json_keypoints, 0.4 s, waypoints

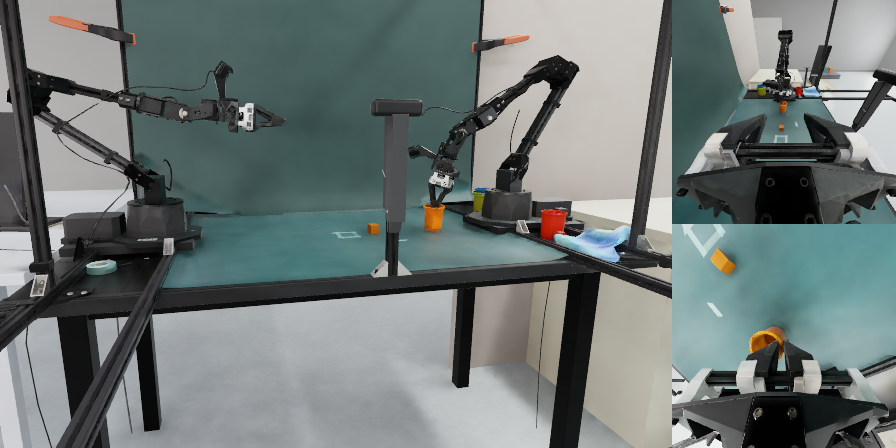R 32 -262 66, 4 27 -96, 82 -56 -12, 4. L 0 178 293, 0 -100 -7, -100 0 1, 65. Camera -1091 287 271, 95 -22 -21, -23 -97 0
{"right": {"points": [26.8, -294.0, 181.2, 22.0, -254.9, 67.2, 41.7, -268.2, 64.3]}, "left": {"points": [0.4, 297.5, 302.2, -42.5, 177.9, 293.8, 42.7, 177.8, 292.9]}}

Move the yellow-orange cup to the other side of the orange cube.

{"right": {"points": [28.2, -294.0, 179.3, 24.0, -257.7, 64.5, 40.4, -268.8, 62.2]}, "left": {"points": [0.3, 297.5, 302.6, -42.7, 177.9, 294.3, 42.5, 177.7, 293.3]}}
